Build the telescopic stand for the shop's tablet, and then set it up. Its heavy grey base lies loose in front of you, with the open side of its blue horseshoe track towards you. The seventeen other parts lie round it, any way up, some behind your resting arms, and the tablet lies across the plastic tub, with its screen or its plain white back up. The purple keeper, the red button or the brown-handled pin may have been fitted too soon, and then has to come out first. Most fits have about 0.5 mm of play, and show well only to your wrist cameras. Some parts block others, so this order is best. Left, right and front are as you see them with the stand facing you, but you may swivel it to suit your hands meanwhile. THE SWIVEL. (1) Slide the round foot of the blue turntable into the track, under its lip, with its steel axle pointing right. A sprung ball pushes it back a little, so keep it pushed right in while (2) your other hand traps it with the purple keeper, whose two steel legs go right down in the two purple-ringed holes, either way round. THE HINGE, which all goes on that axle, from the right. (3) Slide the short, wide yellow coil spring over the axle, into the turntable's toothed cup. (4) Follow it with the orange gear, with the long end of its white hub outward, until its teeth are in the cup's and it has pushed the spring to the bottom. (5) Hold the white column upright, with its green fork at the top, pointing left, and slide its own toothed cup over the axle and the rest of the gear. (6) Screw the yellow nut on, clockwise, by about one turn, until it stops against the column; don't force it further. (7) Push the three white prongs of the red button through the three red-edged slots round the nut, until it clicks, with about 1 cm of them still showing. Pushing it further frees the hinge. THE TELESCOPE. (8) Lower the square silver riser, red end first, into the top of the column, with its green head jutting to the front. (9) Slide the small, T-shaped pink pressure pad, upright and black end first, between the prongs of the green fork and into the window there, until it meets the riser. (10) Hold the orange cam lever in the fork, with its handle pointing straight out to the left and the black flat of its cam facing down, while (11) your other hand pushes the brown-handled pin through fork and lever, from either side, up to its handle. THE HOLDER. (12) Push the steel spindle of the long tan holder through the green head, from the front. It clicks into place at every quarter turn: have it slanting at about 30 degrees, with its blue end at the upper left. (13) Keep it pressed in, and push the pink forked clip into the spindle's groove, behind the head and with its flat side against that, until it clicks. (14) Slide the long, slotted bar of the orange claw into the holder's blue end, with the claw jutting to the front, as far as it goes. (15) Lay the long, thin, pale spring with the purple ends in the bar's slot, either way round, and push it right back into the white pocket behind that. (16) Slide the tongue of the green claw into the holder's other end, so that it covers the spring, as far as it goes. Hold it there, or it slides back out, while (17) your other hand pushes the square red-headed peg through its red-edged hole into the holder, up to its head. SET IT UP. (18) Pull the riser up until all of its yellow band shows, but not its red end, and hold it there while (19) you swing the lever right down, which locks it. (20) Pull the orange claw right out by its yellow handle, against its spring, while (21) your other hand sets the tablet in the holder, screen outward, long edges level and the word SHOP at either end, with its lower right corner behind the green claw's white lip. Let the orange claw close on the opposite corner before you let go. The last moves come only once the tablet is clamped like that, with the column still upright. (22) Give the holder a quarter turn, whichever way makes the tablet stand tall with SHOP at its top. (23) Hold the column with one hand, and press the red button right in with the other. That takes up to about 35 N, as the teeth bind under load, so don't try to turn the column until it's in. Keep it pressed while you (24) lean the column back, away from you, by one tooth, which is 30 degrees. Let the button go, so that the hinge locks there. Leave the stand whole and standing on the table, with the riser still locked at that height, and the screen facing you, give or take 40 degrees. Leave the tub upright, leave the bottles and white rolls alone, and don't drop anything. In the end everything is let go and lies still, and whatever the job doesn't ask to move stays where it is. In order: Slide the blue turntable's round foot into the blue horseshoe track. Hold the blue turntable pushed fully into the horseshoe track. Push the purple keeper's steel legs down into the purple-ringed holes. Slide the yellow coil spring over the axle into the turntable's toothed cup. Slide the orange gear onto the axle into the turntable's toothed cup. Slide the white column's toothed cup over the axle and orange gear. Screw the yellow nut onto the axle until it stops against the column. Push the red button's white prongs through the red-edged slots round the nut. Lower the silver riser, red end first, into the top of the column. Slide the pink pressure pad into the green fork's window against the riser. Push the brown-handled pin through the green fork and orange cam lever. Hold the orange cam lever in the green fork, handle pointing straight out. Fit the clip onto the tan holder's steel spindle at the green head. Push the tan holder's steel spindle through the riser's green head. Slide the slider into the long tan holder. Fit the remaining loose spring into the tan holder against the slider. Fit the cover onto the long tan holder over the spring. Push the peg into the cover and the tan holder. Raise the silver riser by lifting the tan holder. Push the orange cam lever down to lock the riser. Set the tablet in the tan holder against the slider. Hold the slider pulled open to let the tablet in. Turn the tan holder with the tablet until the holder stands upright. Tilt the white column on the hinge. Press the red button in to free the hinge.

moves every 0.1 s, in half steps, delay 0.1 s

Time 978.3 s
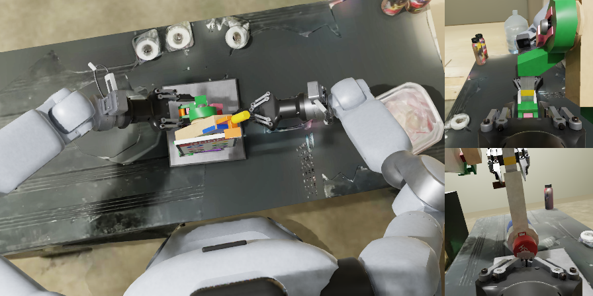C581 R500845328404526494496511599000e591765270 L488816326585550514515503401042e382720258

L504502501500500500460
L500500500500500500470
L500500500500500500472
L500500500500500500472
L500500500500500500472
L500500502
L499500504496500499490
R492502501 L497500506
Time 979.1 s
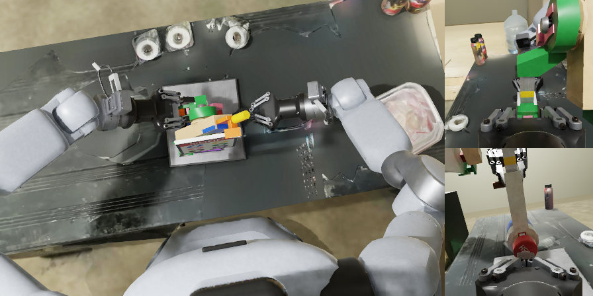C581 R500845328404526494496511599000e591765270 L489817326586550513515502401030e383721259

R482502501 L497500506496498499490
R474498496 L499500504
R475492492
R481492491
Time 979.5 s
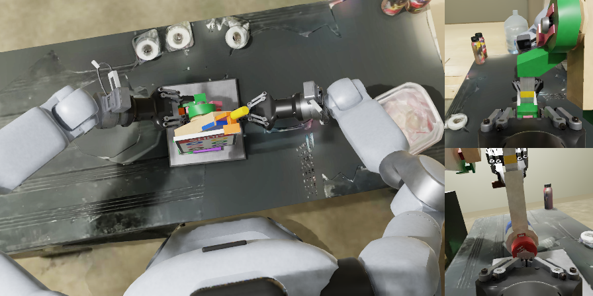C581 R498845328404527494497511599000e591765270 L489817326586550513515500401030e383721259

R480490488
R476488488
R474486487
R474488487
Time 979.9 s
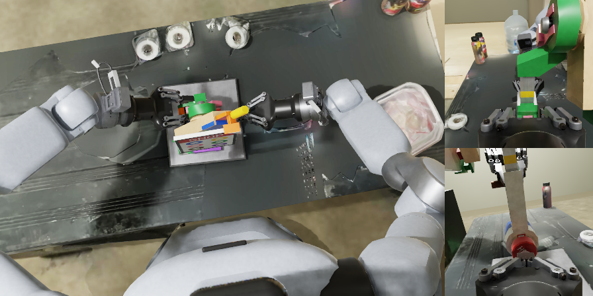C581 R497845328404528495499511599000e592765269 L489817326586550513515500401030e383721259

R472490487
R471490489
R469492489
R469494489
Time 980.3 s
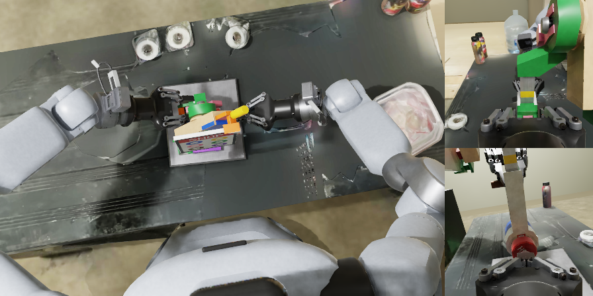C581 R497845328404528495499511599000e592765269 L489817326586550513515500401030e383721259

R471494489
R479494490
R485496493
R485496493
